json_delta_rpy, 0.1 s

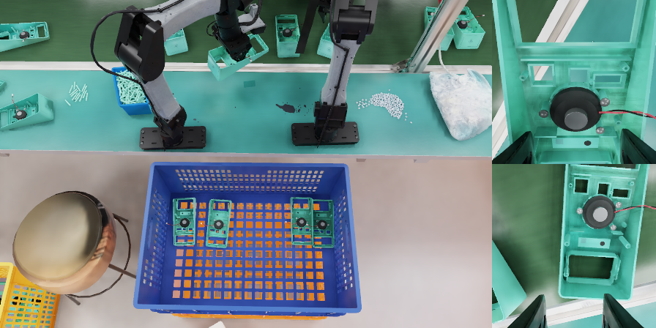R 357 -270 108, 4 0 -100, -33 -94 -1, 39. L 205 33 153, 8 -9 -99, -85 -53 -2, 58. Camera -547 -3 1057, 40 1 -92, -2 -100 -2

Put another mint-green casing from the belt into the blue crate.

{"right": {"position": {"x": 3.4, "y": -4.2, "z": -5.7}, "rotation": {"roll": 0.1, "pitch": -0.2, "yaw": -0.7}}, "left": {"position": {"x": -20.0, "y": -6.0, "z": 0.3}, "rotation": {"roll": 0.2, "pitch": 0.2, "yaw": -6.7}, "grip": 0.71}}
